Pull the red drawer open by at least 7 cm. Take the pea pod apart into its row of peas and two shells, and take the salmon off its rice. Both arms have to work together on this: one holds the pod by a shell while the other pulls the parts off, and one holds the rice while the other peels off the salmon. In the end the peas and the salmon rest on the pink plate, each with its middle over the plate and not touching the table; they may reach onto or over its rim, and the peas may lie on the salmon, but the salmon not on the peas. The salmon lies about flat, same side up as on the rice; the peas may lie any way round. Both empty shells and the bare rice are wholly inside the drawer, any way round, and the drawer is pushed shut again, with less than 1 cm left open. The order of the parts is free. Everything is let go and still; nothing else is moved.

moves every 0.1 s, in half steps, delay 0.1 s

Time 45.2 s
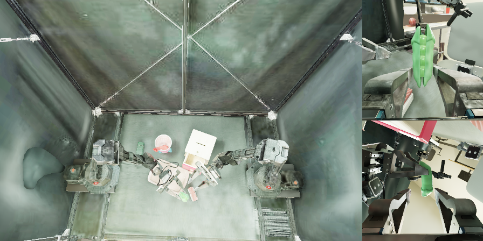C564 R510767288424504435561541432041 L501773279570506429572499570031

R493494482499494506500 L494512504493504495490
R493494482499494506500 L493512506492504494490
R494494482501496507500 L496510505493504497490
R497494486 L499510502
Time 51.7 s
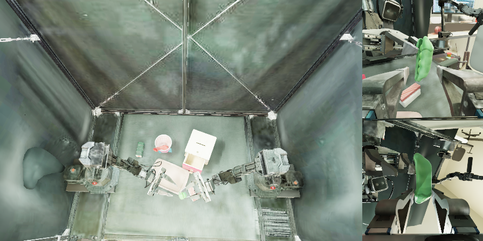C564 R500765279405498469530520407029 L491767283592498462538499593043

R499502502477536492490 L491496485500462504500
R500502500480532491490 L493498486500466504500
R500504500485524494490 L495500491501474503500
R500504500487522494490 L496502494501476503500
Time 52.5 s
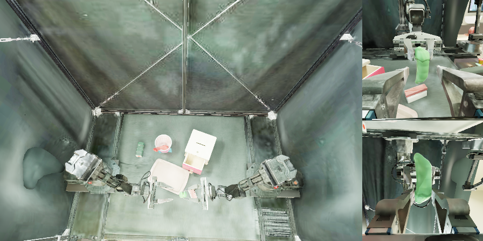C564 R501766280400503501499502400029 L490764281600500495505499600043

R493492495495508502490 L504498491500492500500
R494494493 L502500490
R493494491 L503502493
R495496491 L503504493
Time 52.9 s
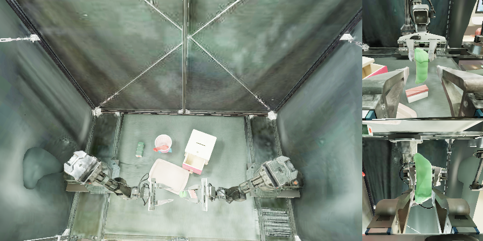C564 R501766281400503504495500400029 L489764280600501498502500600043

R494496489 L504504491
R494496489 L504502491
R496498489 L503502493
R499502493 L501506494
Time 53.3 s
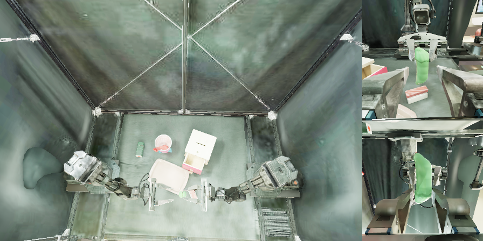C564 R500765280400501504496500400029 L490764280600500497503500600043

R499504497 L500506496
R500506500 L500504496
L501500498
hold
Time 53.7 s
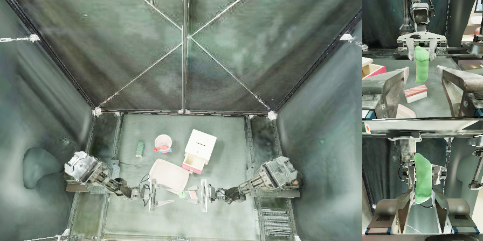C564 R500765280400502504496500400029 L490764279600500497503499600043

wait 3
L506500502
L512500503
L522502505499498502500
L529504508
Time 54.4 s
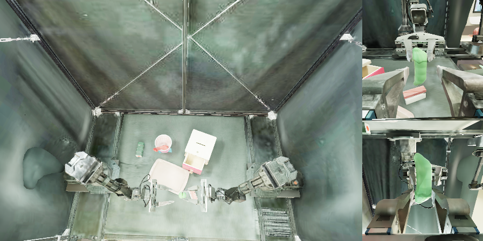C564 R500765280400502504496500400029 L492764279600500496504500600043

L522502509
L521502507499498502500
L519502506
L522502505
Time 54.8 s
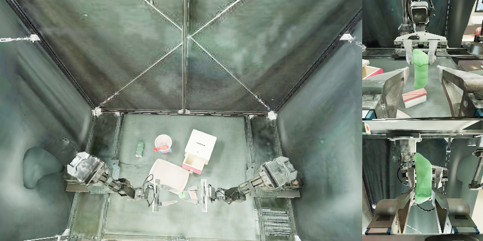C564 R500765280400502504496500400029 L495764279600501496504500600043

L515502506
L515502506
L517500507
L517498507
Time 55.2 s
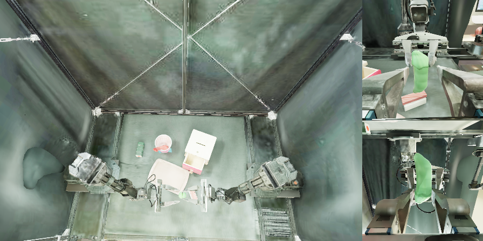C564 R500765280400502504496500400029 L498765279600501497503500600043

L512500507
L510500507
L508500508
L506498507
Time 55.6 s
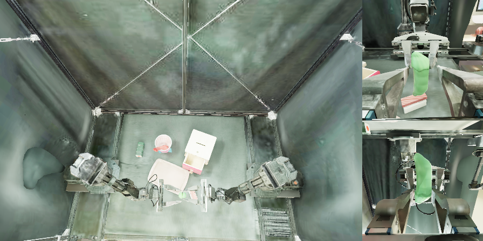C564 R500765280400502504496500400029 L499765279600501496504500600043

L503498508
L503500508
L503498508
L502500505
L502500505
hold
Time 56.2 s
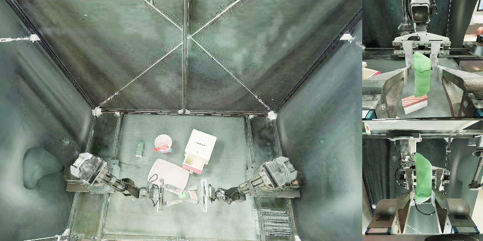C564 R500765280400502504496500400029 L500765279600501497503500600043

hold
hold
hold
hold
L500500500499500502470
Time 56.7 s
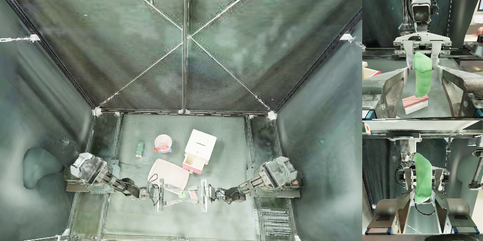C564 R500765280400502504496500400029 L500765280600501497503500600043

L500500500499502502470
L500498500498500499482
L500496500498500499487
L499496502500500500487
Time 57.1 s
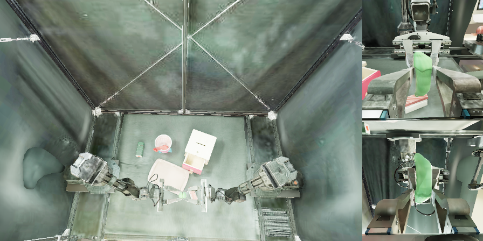C564 R500765279400502503497500400029 L500765279600502497503500600026

L499496502500500500487
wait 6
L497498501
R503500499 L496498500
R512500498 L488498502
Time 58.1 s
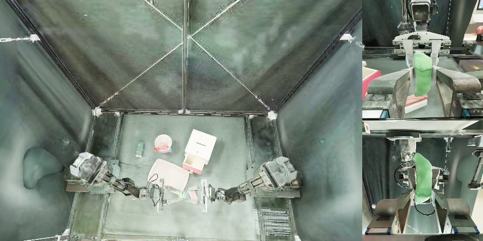C564 R500765279400501504496500400029 L500765279600503497503500600026

R518502499 L480498500
R524502499 L476500501
R526504496 L476502496
R525494493 L475510492
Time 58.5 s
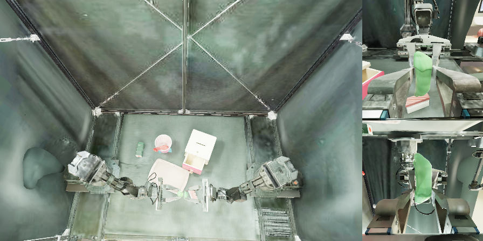C564 R502766280400502504496501400029 L497763281600501498502501600026

R521496496 L479512489
R519494495 L478514491
R520496498 L476512490
R517496496 L482512490
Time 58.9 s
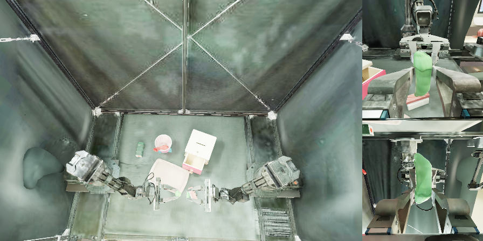C564 R505766280400502504496501400029 L495763281600501498502501600026

R512496497 L487512490
R508496497 L491512490
R507494499 L491514490
R508496497 L493512491
R508498497 L493514491
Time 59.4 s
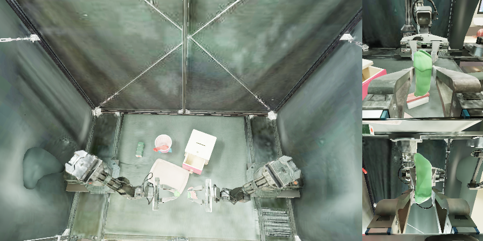C564 R506765280400502504496501400029 L494763281600501498502501600026

R503496497 L494512493
L495510496
L499508497
L499506497
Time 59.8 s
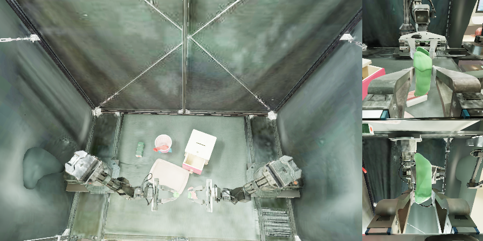C564 R506765279400501504496501400029 L493764280600502497503500600026

hold
hold
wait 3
R502502505502500494490
R502502510507500490490
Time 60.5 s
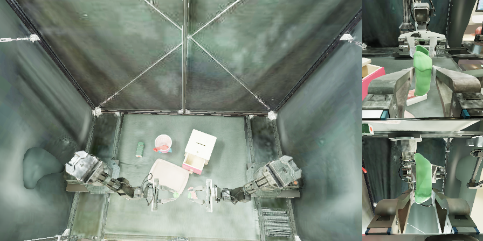C564 R507765279400502503497501400029 L493764280600502497503500600026

R504506521513498480490
R504508532519498471490
R503510545523498466490
R504512547525496463490
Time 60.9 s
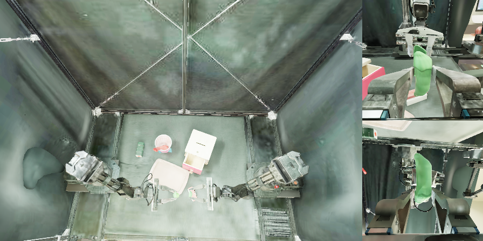C564 R508766282401517502500512401029 L493764280600502497503500600026

R504512547525494463490
R502508546522492464490
R498502545521488466490
R497500542521486466490
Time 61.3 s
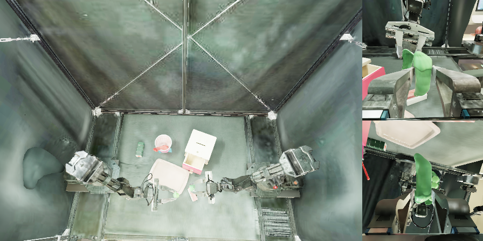C564 R510769290408540499511525404029 L493764280600502497503500600026

R498500545521484466490
R497500542519482467490
R496498544516482468490
R496498544516480468490
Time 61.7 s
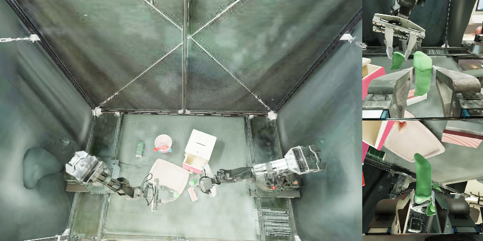C564 R512770297421561494532533411029 L493764280600502497503500600026

R499498543513476469490
R497496542509476469490
R498500540505476467490
R497502538505472467490
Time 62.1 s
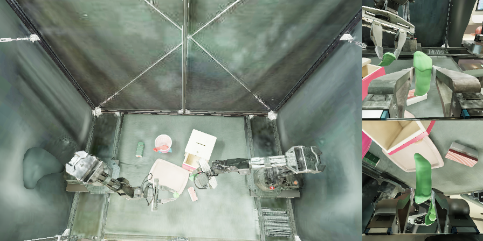C564 R513770303436576486554531422029 L493764280600502497503500600026

R498506540503470468490
R498504540500470470490
R498504540497468471490
R499502537497466472490
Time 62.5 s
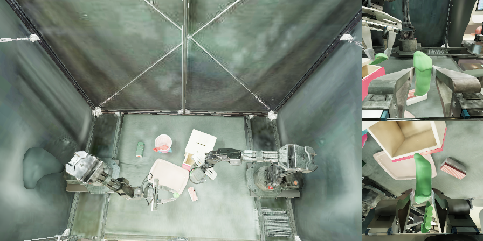C564 R514771308455586475574520436029 L493764280600502497503500600026

R500502535493468475490
R499498532493472480490
R499500528494478484490
R497498523493482486490
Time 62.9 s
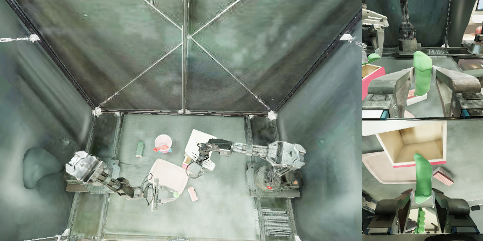C564 R515771312470589467585510449029 L493764280600502497503500600026

R497500523492482488490
R497498523492480488490
R496498520494486493490
R497496518494490493490
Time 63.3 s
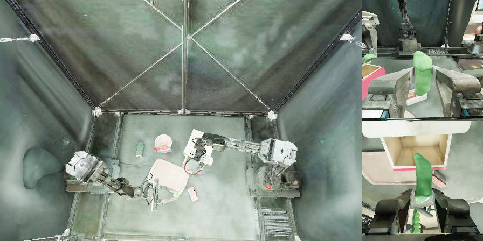C564 R515772315480590461591502459029 L493764280600502497503500600026

R497496516494490493490
R496496514495492496490
R496498509
R495496507
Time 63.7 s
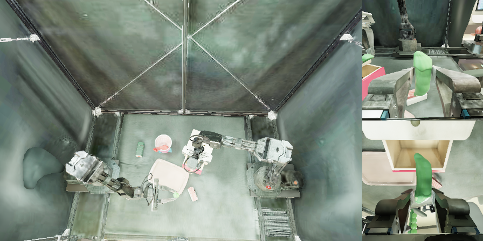C564 R515772316485590458593499463029 L493764280600502497503500600026

R494496508
R494498508
R495496507
R496494505
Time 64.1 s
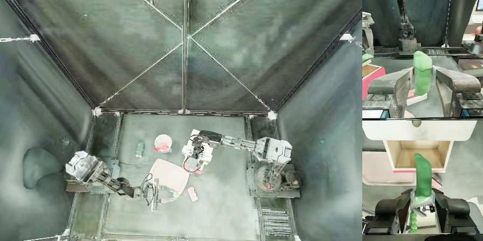C564 R515772316485589458593499464029 L493764280600502497503500600026

R497498503
hold
hold
hold
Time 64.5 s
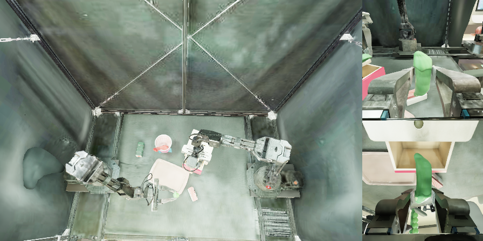C564 R514772317484589458593499463029 L493764280600502497503500600026

hold
R506514502
R509528504499500497490
R511544509
R511552511
R513550514
